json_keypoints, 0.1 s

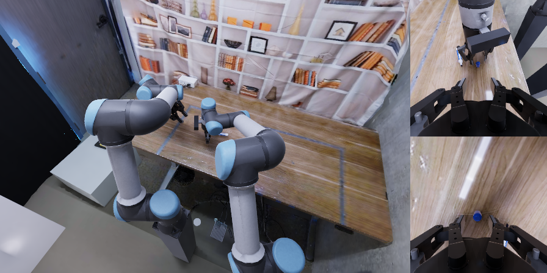R 503 260 49, -1 1 -100, 92 39 -1, 45. L 502 417 175, 0 -71 -70, -100 0 0, 45. Camera -220 -18 1054, 57 23 -79, 38 -93 0
{"right": {"points": [503.8, 259.6, 169.3, 472.8, 247.8, 49.5, 532.7, 272.9, 49.1]}, "left": {"points": [502.4, 501.8, 259.4, 469.3, 416.6, 175.1, 534.5, 416.5, 174.8]}}

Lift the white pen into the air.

{"right": {"points": [504.2, 260.2, 185.2, 473.8, 248.7, 65.2, 533.8, 274.0, 65.2]}, "left": {"points": [502.4, 501.7, 259.4, 469.2, 416.6, 175.1, 534.5, 416.4, 174.8]}}
